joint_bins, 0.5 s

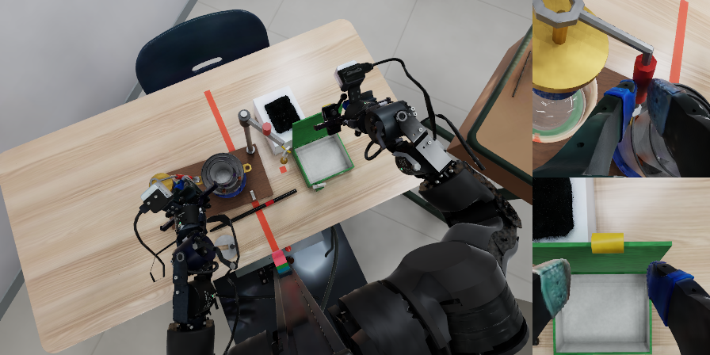R joints 9 52 -12 105 50 -21 -63, 332 -256 202, 57 -2 -82, -3 -100 0, 45. L joints 7 -18 20 109 -38 34 24, 324 127 170, 85 -5 -53, 18 -91 37, 10. Camera 144 1 770, 18 -8 -98, -41 -91 0

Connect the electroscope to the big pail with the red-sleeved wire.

128 128 128 128 128 128 128 126 128 132 130 127 133 133 126 0
